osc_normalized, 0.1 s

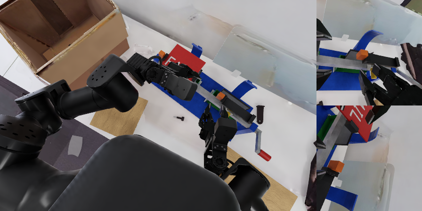R 360 -92 287, 84 24 -48, 30 -95 4, 35. L 389 15 322, 34 -64 -69, -90 -2 -43, 47. Camera 159 20 966, 17 9 -98, 47 -88 0

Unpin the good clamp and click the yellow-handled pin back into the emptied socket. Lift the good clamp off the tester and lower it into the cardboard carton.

[-0.022, -0.046, -0.047, 0.004, -0.053, -0.098, 0.33, 0.023, -0.072, -0.004, -0.024, 0.095, -0.046, 0.02]
